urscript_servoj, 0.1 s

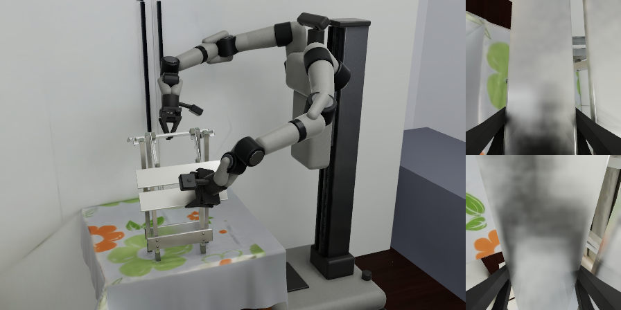R joints -78 16 -66 -60 -25 -46 -50, 537 34 371, 16 35 -92, 10 92 37, 55. L joints -40 51 -26 -59 83 54 -34, 564 336 282, 55 -63 -54, -5 -68 74, 55. Camera 935 1688 919, -33 -88 -34, -94 35 0
servoj([-1.3619, 0.2856, -1.1528, -1.0508, -0.4450, -0.7952, -0.8718]) # right
rq_move(99) # right
servoj([-0.7053, 0.8953, -0.4523, -1.0365, 1.4468, 0.9366, -0.5946]) # left
rq_move(98) # left

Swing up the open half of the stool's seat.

servoj([-1.4538, 0.2802, -1.2078, -1.0812, -0.3274, -0.7194, -1.0525]) # right
rq_move(215) # right
servoj([-0.8120, 0.8801, -0.4622, -1.0370, 1.2998, 0.9775, -0.5809]) # left
rq_move(214) # left
